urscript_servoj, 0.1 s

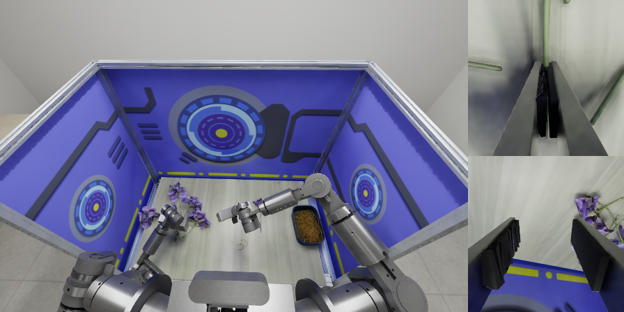R joints 12 108 -38 -79 -89 -53 90, 425 42 237, 30 24 -92, -44 89 9, 41. L joints 65 83 -70 -95 -9 121 -26, 410 377 18, 0 1 -100, -18 -98 -1, 2. Camera -90 -21 1312, 67 3 -75, 3 -100 -2
servoj([0.2156, 1.8849, -0.6612, -1.3745, -1.5608, -0.9173, 1.5648]) # right
rq_move(147) # right
servoj([1.1291, 1.4572, -1.2257, -1.6624, -0.1529, 2.1134, -0.4608]) # left
rq_move(251) # left

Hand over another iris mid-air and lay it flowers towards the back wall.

rq_move(148) # right
servoj([1.1240, 1.4576, -1.2303, -1.6553, -0.1598, 2.1163, -0.4582]) # left
rq_move(194) # left
